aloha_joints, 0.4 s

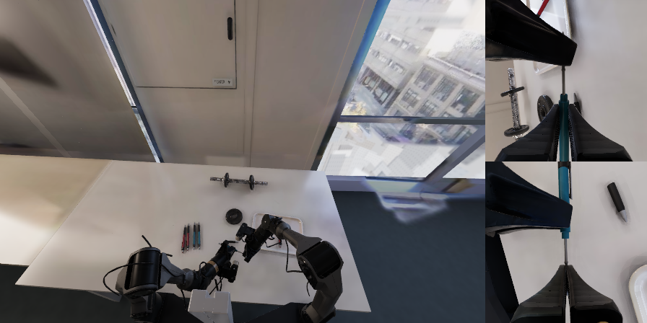R joints 32 102 -55 40 54 -62, 199 -46 72, -25 41 -87, 87 -29 -39, 1. L joints -75 99 -23 -49 -46 95, 210 16 72, 71 -45 -54, -53 17 -83, 9. Camera -100 -42 952, 71 4 -71, 6 -100 1
[-1.310, 1.730, -0.403, -0.853, -0.800, 1.652, 0.09, 0.554, 1.778, -0.966, 0.699, 0.949, -1.083, 0.01]

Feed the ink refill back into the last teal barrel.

[-1.335, 1.746, -0.436, -0.893, -0.791, 1.684, 0.00, 0.554, 1.778, -0.966, 0.699, 0.948, -1.083, 0.00]
